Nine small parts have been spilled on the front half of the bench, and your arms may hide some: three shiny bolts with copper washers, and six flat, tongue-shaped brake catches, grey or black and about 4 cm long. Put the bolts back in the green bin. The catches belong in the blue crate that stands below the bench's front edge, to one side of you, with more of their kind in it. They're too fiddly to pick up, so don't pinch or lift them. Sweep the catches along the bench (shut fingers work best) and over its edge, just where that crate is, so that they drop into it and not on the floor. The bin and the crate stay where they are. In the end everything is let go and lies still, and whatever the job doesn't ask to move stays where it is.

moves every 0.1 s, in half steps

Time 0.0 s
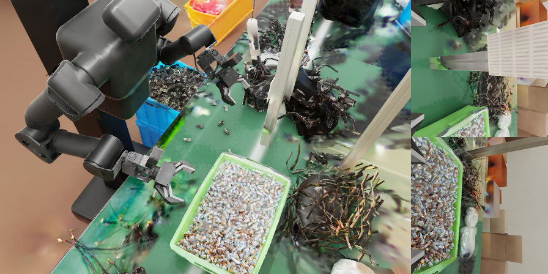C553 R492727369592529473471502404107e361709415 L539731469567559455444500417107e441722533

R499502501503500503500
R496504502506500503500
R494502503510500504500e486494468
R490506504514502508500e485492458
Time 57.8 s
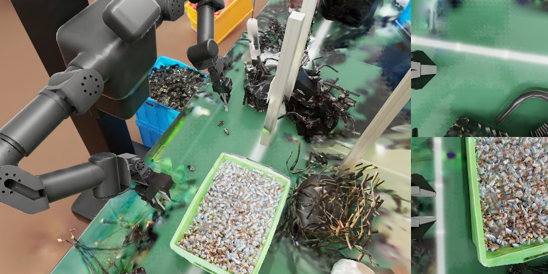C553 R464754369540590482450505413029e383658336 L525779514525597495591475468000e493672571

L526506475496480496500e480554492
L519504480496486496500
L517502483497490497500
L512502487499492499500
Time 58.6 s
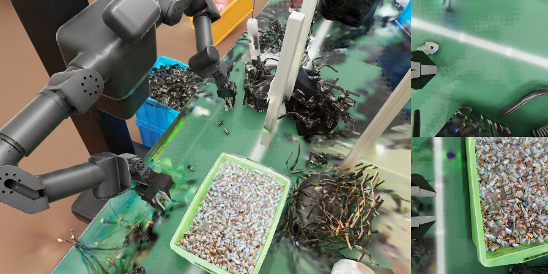C553 R464754369540590482450505413029e383658336 L531780508529596495594471481000e487685569

L508502491
L510500493499496499500e480528495
L508500494e474528495
L497506500
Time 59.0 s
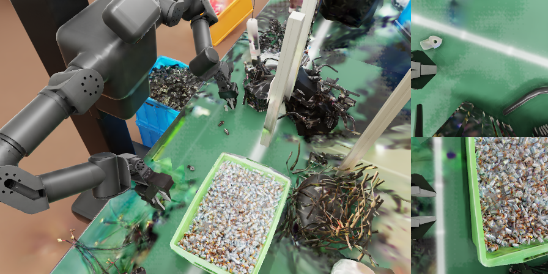C553 R464754369540590482450505413029e383658336 L532780506530595495594470483000e485689568

hold
hold
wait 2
L496502504500494500500
L492504506500492500500
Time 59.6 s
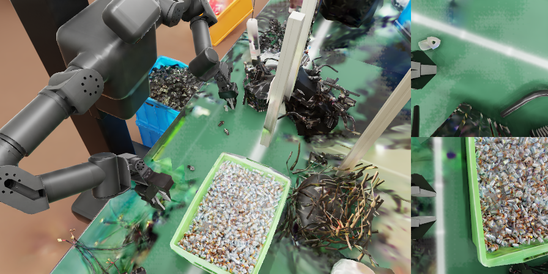C553 R464754369540590482450505413029e383658336 L532780507530595496594470486000e484690568

L492504503
L494506500500498500500e480518498
L496508499e477522495
L493512502499496501500
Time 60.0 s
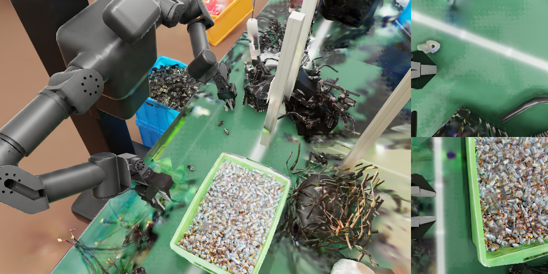C553 R464754369540590482450505413029e383658336 L531782507530595496594470487000e481692567

L499510501
L500510500
L499510501
L500508500
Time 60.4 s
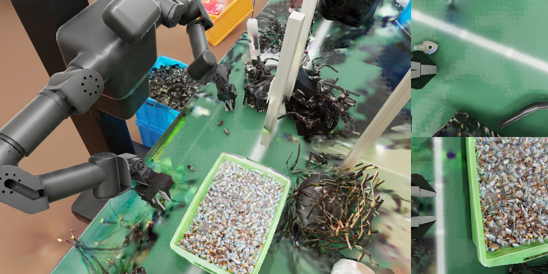C553 R464754369540590482450505413029e383658336 L531783507530595496595470488000e480694567

L500508500
L500506500
L500500500
L500500500
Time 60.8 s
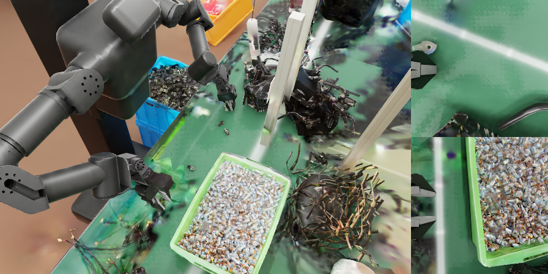C553 R464754369540590482450505413029e383658336 L531784507530595496595470488000e480694567

hold
hold
L500498500
L500494500
L500496500
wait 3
L490498499
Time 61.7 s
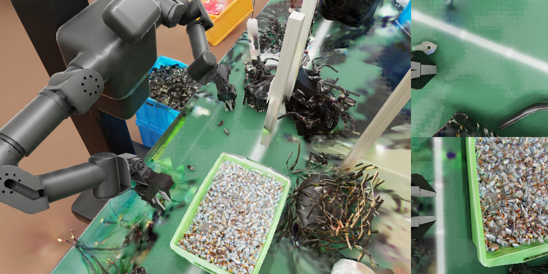C553 R464754369540590482450505413029e383658336 L531784507530595496595470488000e479694567

L477496498500502500500
L467498499500506500500
L466500501500508500500
L465502502501516501500
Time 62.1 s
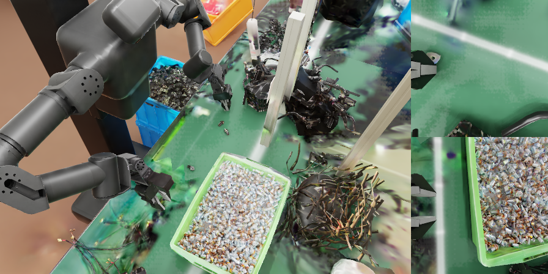C553 R464754369540590482450505413029e383658336 L525783507530595495594470484000e478691569

L468500502500522500500
L468500505500526500500
L466500506501526501500
L469500506501526501500e503464517
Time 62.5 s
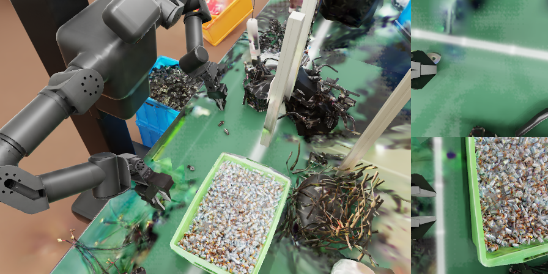C553 R464754369540590482450505413029e383658336 L520783508529595490590470469000e479685572

L468502508501526501500
L469502512501526501500
L471500511500528500500
L469500512501528501500
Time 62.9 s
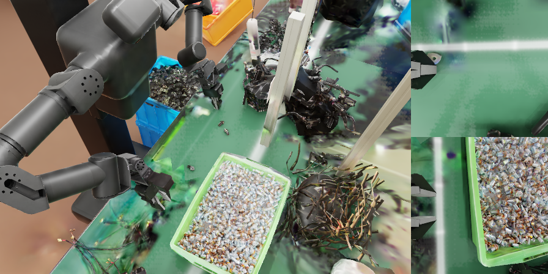C553 R464754369540590482450505413029e383658336 L514783509526595484581470451000e482676575

L468502516503526503500
L471500516503526503500
L471500516503526503500
L472502518503526503500
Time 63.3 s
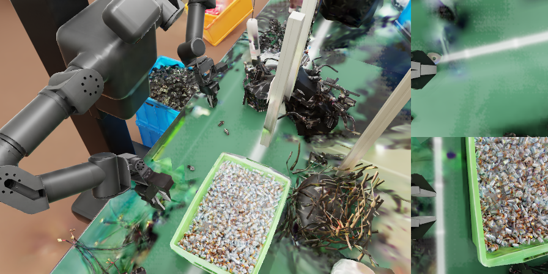C553 R464754369540590482450505413029e383658336 L508783512521596481571472436000e487667575

L471502519502528504500
L474502525503530503500
L475502529504530501500
L472502532506532503500
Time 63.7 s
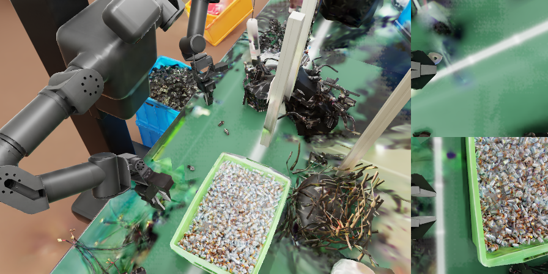C553 R464754369540590482450505413029e383658336 L503783516515597479556474421000e492660574

L471502536506536503500
L473502537504538501500
L473504540506538503500
L477502542506536503500
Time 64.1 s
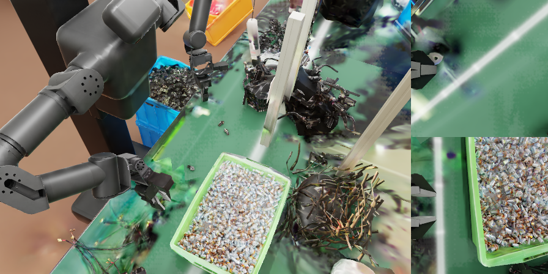C553 R464754369540590482450505413029e383658336 L498783523508597478533477408000e497653572

L481502543504536501500
L482502554506526503500
L482502566507514501500
L482502571507506501500
